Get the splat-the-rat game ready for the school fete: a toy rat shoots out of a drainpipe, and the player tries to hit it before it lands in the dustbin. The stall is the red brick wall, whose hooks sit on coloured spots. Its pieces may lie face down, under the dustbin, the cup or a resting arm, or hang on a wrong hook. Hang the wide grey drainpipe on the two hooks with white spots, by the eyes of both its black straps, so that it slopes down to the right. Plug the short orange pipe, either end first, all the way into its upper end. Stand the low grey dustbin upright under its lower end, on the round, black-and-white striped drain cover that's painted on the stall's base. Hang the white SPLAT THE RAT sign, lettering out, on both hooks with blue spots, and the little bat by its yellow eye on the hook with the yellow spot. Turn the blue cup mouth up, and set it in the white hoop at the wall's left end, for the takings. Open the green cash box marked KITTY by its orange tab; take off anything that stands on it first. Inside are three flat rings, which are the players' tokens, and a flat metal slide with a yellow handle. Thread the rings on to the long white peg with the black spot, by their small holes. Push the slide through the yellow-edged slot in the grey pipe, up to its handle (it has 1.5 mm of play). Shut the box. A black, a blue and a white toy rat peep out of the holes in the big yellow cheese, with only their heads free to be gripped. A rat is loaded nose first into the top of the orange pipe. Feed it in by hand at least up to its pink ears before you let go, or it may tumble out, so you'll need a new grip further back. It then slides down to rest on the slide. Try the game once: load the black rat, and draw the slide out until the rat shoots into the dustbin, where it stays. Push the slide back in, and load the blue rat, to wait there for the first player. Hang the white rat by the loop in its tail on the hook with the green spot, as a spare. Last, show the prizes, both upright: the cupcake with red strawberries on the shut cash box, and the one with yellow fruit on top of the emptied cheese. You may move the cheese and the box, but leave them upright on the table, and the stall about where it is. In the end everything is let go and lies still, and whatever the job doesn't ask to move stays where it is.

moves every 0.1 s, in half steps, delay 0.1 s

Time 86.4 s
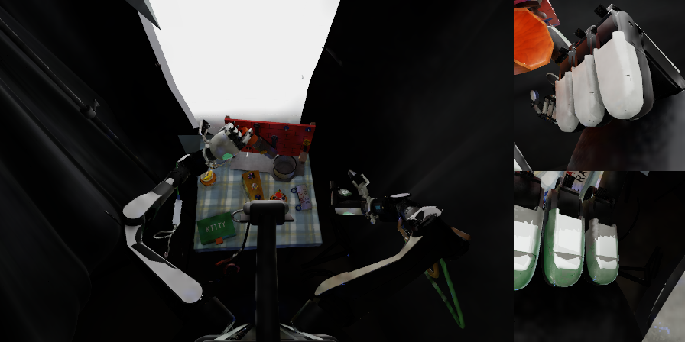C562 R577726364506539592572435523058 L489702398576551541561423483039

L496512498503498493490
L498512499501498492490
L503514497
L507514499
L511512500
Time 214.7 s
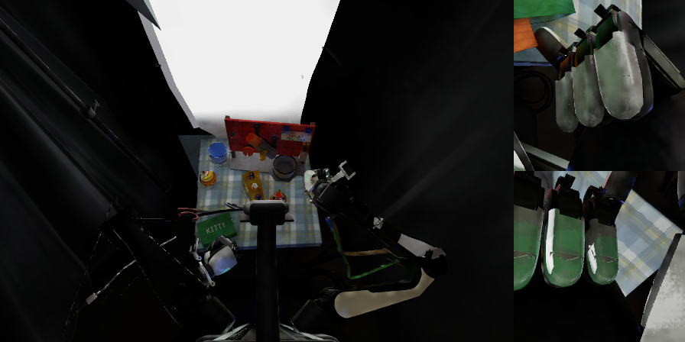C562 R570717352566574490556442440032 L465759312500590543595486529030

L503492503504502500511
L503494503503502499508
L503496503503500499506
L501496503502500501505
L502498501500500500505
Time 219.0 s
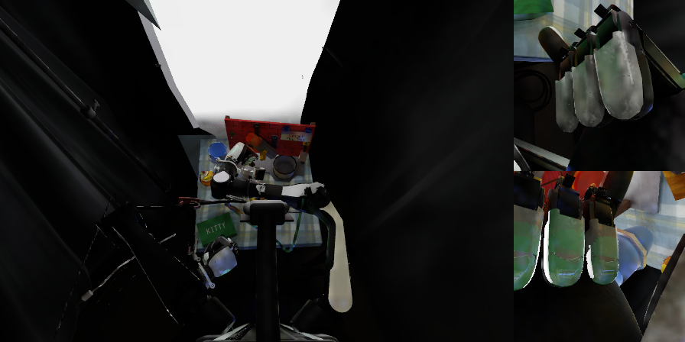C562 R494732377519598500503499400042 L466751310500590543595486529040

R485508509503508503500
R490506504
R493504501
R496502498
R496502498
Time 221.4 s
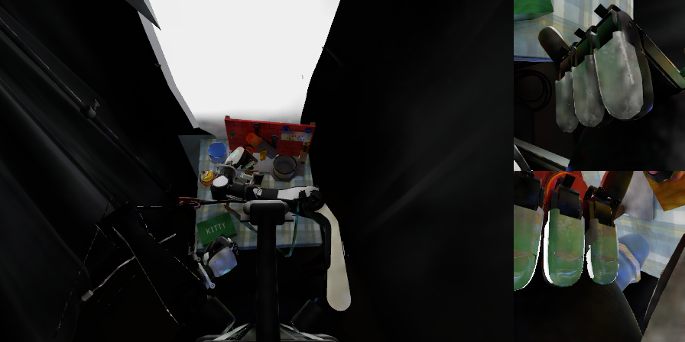C562 R493742378516599502502502400042 L466751310500590543595486529040

R506512496498504499460
R506508496498502499470
R503502499498500499485
R503502499498500499485
R501502498500500500485
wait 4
R500488500
R500474500
R500450500
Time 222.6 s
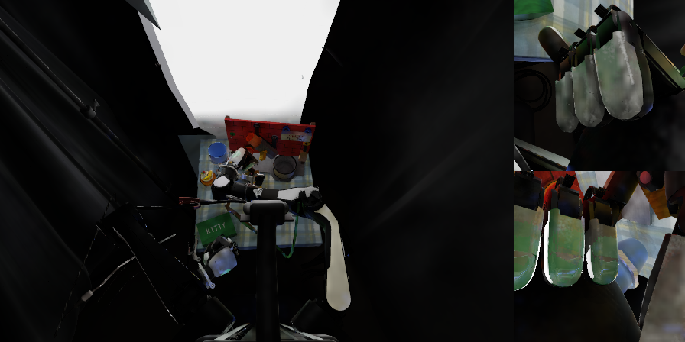C562 R494744378516599501500501400019 L466751310500590543595486529040

R502430501
R500418504
R500420504
R500424504500502504490
R501428503499504508490
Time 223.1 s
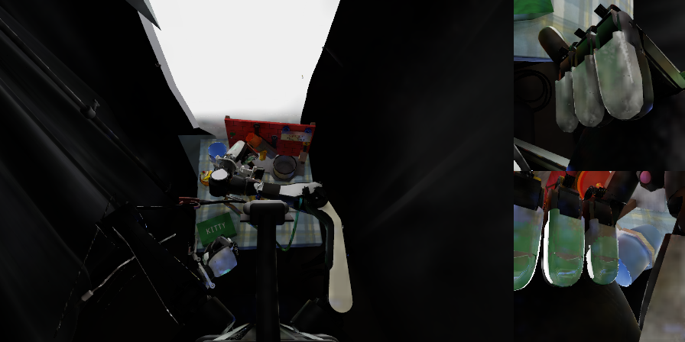C562 R494729377517599499500499400019 L466751310500590543595486529040

R505442498494512519490
R508456492491516527490
R513468490488520530490
R515472489487520531490
R519474486487522531490
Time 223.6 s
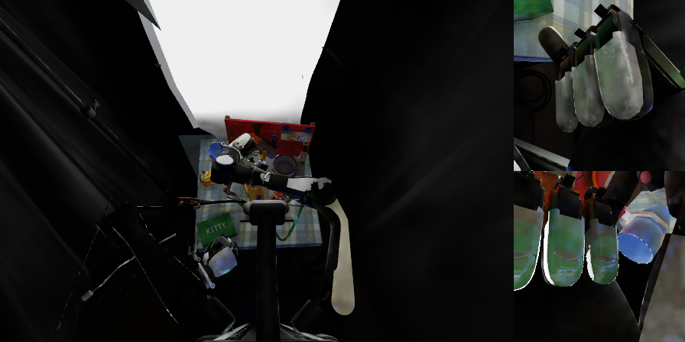C562 R494720374498599490491489401019 L466751310500590543595486529040

R521476487487522531490
R522480488485522531490
R522484488485520531490
R524488488483522530490
R524492490483522530490
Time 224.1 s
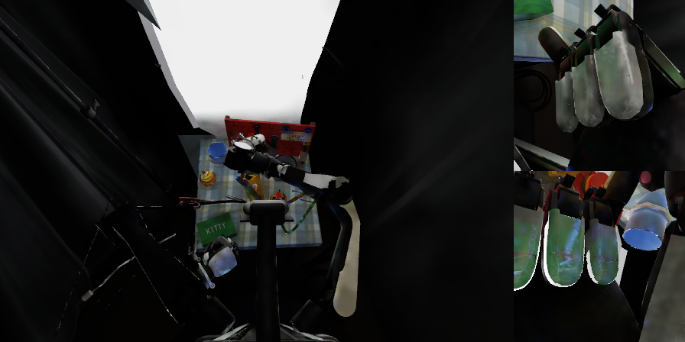C562 R497717369470593478479471407019 L466751310500590543595486529040

R524496495483522530490 L512488513501500492500
R524498495483522530490 L522478526500498485500
R523498497485520526490 L532464543502498475500
R520500498486518524490 L537456552501498470500
R515498500490514520490 L530460547504498476500
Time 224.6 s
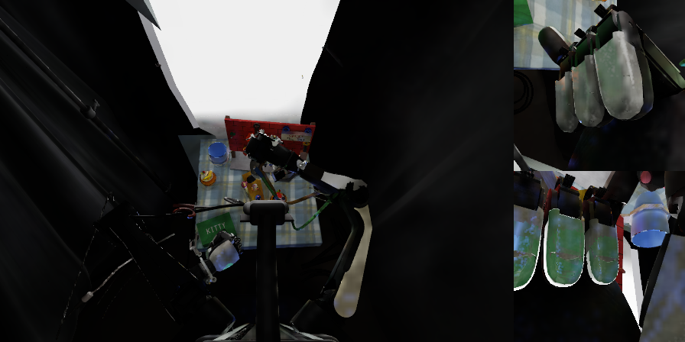C562 R501718366446579471473451417019 L470748315511590541592475531040

R515500500490514520490 L530460547505498476500
R513502499488516523490 L534458549503498473500
R514502502490514520490 L531462545502498475500
R517502501490514520490 L530462549502498475505
R515504500487516521490 L531462552501498472505
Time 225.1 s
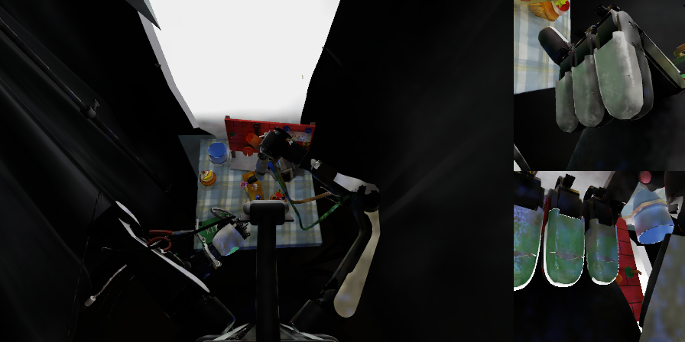C562 R503718364430565471473438426019 L479738325531585541583454532040

R515504500488514519490 L526464547504498476500
R517504501488516519490 L528462548504498476505
R515504500486518523490 L533460550501498470500
R515504500491514518490 L529464545502498475500
R517506501491514518490 L529466545500500474500
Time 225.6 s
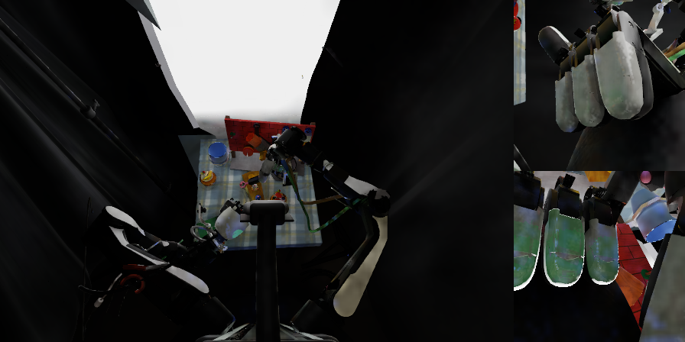C562 R505720363417549472476425438019 L486729336549576542570436533041

R514506497486516523490 L534462549498500469500
R513504499488514519490 L527466544500498474500
R517506501488516519490 L531468545500498474500
R515506500487518521490 L536470545497500471500
R513504499491516518490 L532474539500500474500
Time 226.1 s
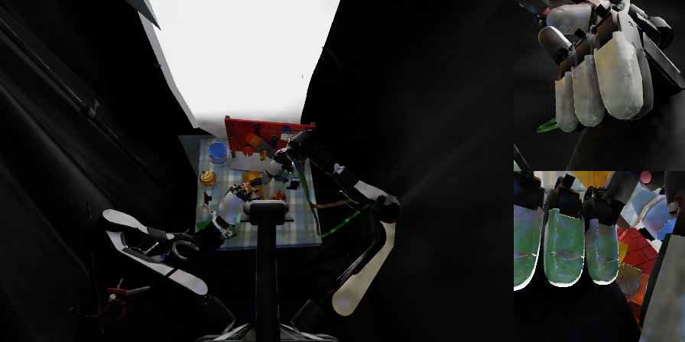C562 R506722361408532477483415450019 L493722347565564541553423535041

R518506499488516519490 L526486530500500478500
R517506496485520526490 L528492527498502480500
R519508497482524527490 L519496517497500486500
R524510495480524527490 L510498508
R521508496480524527490 L504500500
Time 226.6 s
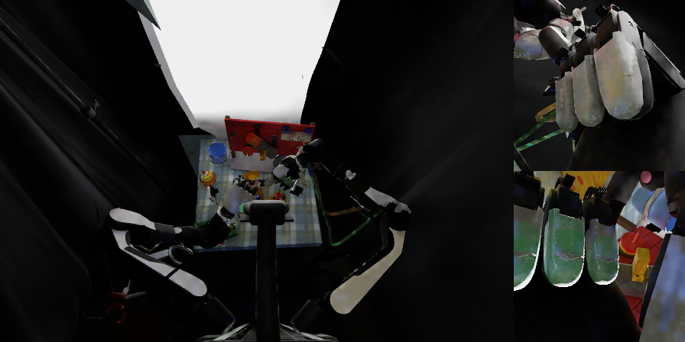C562 R509724359401511489494407464019 L498719353574554540541416536041

R519508495482524527490
R519508495483524525490
R520508493484522524490
R516504498489516515490
R514504497489516515490
